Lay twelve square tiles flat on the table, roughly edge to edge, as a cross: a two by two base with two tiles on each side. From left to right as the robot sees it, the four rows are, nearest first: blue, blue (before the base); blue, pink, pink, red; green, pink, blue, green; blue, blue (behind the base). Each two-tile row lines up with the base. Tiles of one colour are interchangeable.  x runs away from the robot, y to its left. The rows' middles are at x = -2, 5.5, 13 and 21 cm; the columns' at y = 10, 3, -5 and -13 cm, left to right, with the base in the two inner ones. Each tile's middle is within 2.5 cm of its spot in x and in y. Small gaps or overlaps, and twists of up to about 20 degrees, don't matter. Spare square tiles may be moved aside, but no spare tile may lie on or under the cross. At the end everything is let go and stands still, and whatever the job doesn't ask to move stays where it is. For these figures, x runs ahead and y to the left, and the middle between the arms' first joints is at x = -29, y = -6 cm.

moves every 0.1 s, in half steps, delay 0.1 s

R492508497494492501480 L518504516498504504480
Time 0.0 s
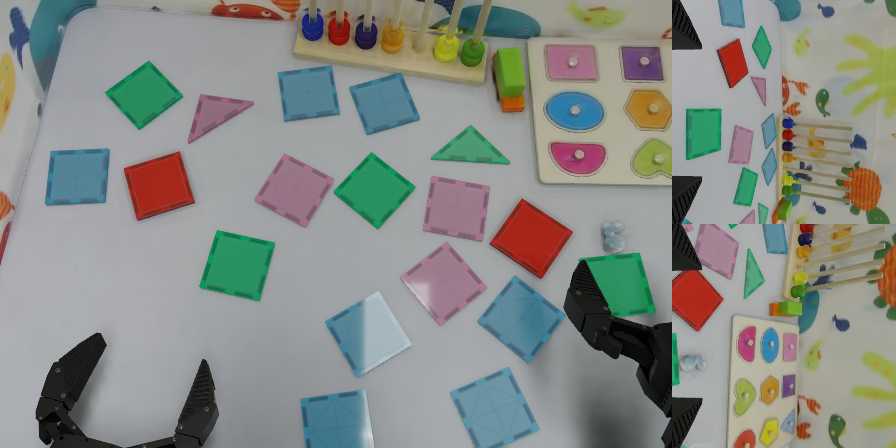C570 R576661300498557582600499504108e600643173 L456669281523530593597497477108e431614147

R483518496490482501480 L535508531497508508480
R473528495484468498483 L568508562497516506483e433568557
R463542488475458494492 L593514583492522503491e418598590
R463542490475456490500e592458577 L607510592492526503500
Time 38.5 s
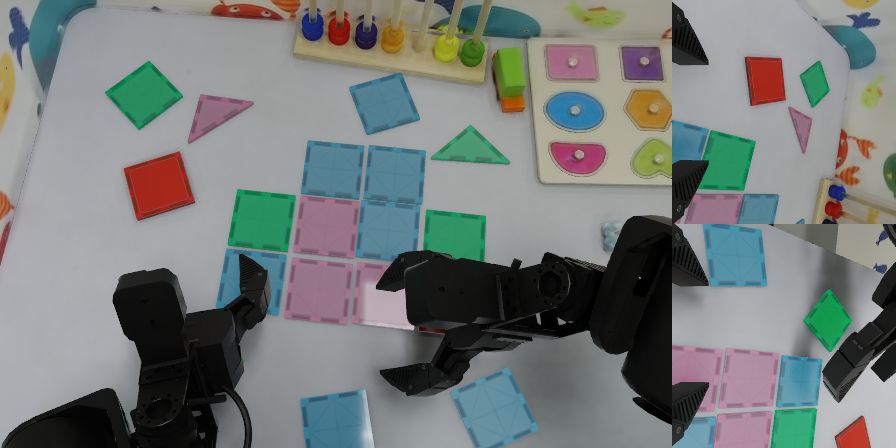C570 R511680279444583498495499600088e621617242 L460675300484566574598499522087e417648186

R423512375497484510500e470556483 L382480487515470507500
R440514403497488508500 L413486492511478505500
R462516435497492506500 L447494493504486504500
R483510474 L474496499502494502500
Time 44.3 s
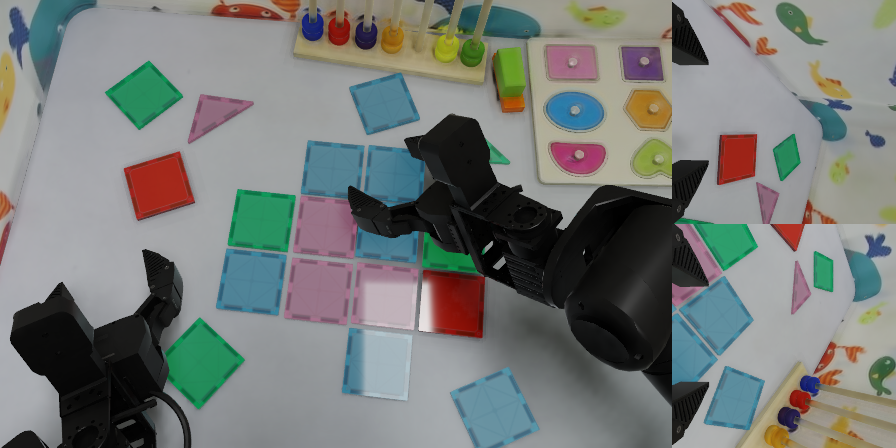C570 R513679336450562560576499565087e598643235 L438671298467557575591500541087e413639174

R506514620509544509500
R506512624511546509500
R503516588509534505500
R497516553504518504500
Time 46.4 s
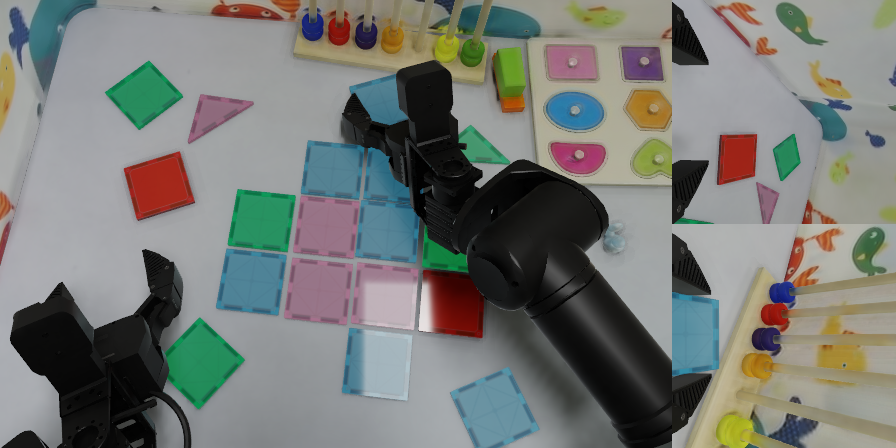C570 R515687364473554580595500532074e582645242 L438671298467557575591500541087e413639174

R472452420502468500483
R465474389502458500490
R463494371500452500490
R463496371500452500490
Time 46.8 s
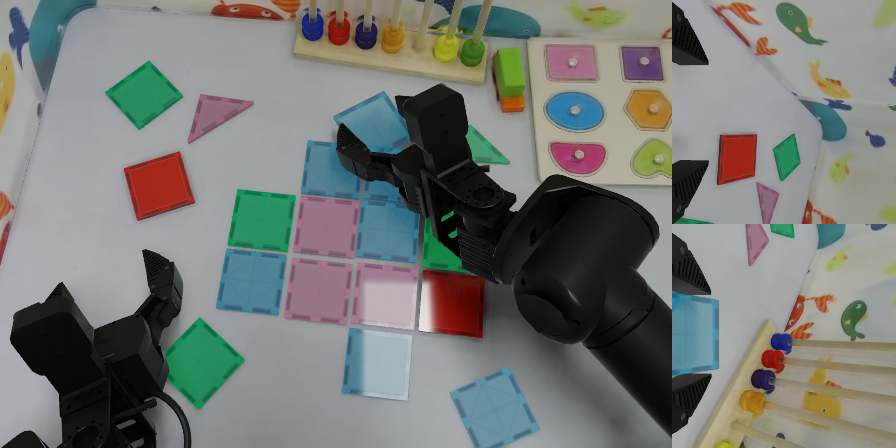C570 R509679347454553571584500554074e595643238 L438671298467557575591500541087e413639174

R465498373500454500490
R463500373500454500490
R465504371500454498490
R465506371500454498490
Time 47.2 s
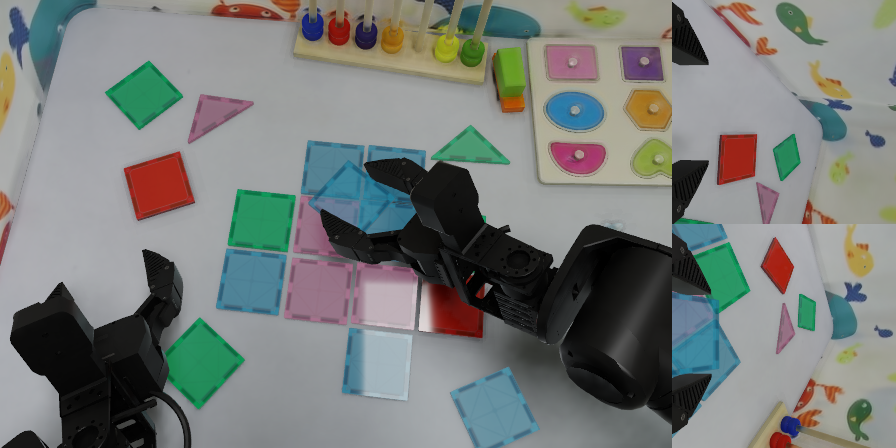C570 R502679321433553552561500579074e609638231 L438671298467557575591500541087e413639174

R463508371500454500490e533484473
R465510371500454500490e526488475
R465512369500454500490
R465512369500454500490
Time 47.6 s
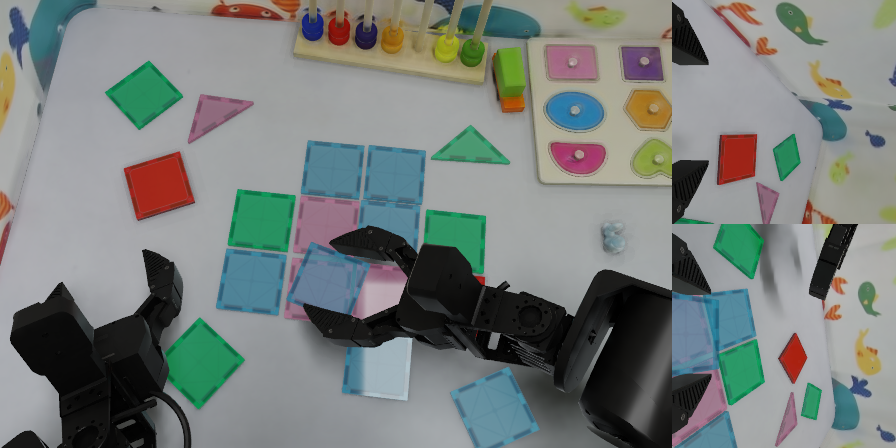C570 R495680295420553527532500595074e616634226 L438671298467557575591500541087e413639174

R474514404500466500490
R484512441500478500490
R493506475500490500490
R497502492
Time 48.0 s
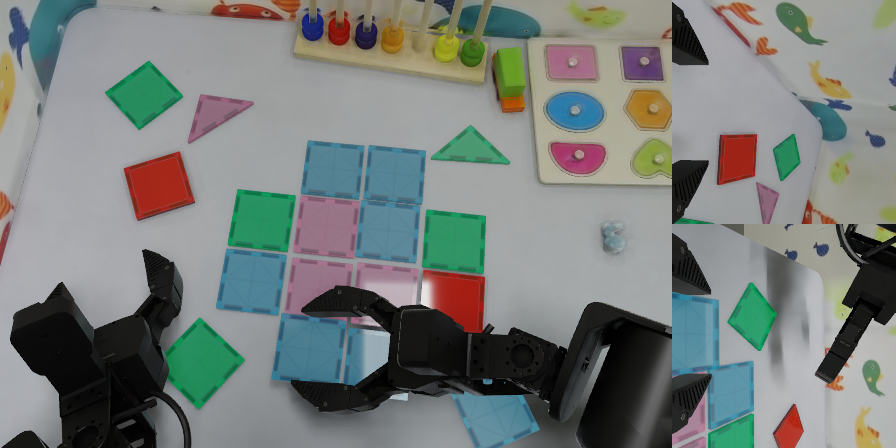C570 R490682278416553510511500599074e618633225 L438671298467557575591500541087e413639174

hold
hold
R500514500
R500530502
R500530498
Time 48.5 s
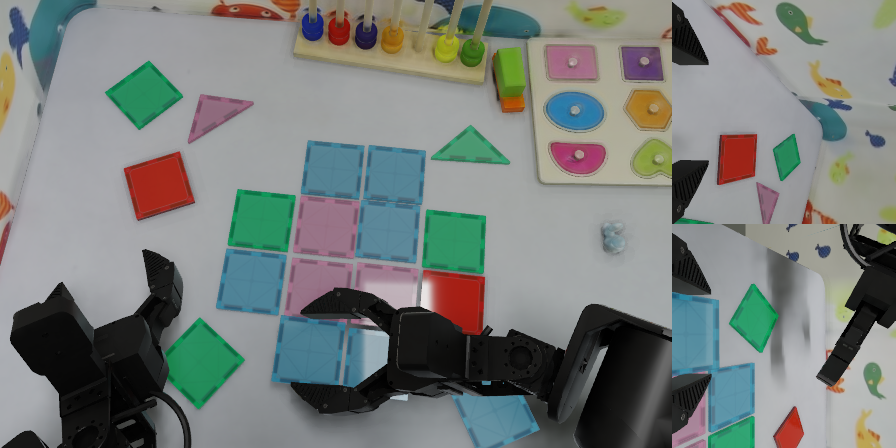C570 R490684278416553510511499599074e617633225 L438671298467557575591500541087e413639174

R498520496
R498508496500498500514
R498504496498498500513
R498488498498500500512
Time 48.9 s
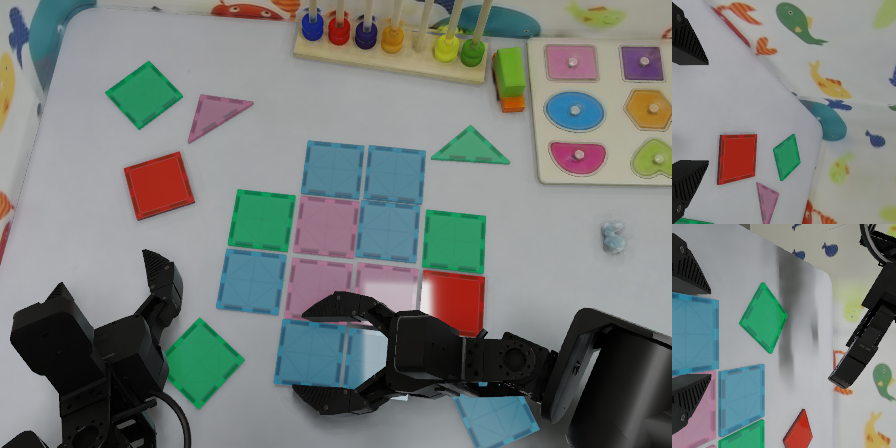C570 R490688278416553509511500599078e617634225 L438671298467557575591500541087e413639174

R500478500500500500507
R518464518502512500500
R537462533500524498500
R570464555499542494500
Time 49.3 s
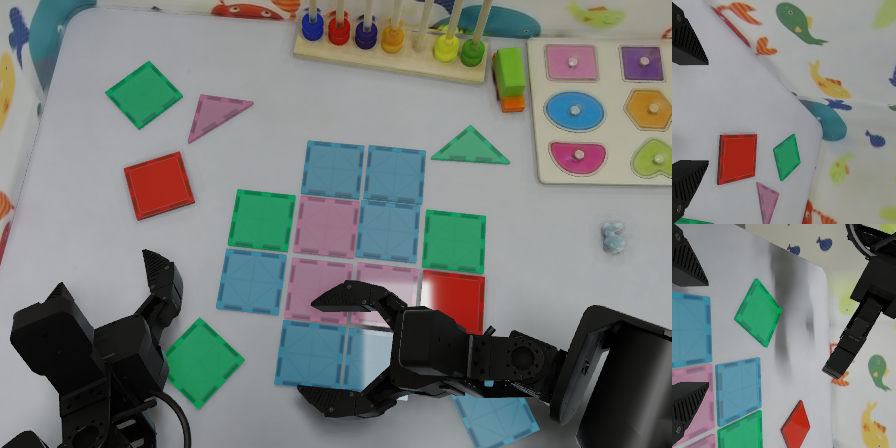C570 R492683280417554514517500599088e619632224 L438671298467557575591500541087e413639174

R594468575499556492500
R606468580497560492500
R606468580495562492500
R609468582495562492500e502504478
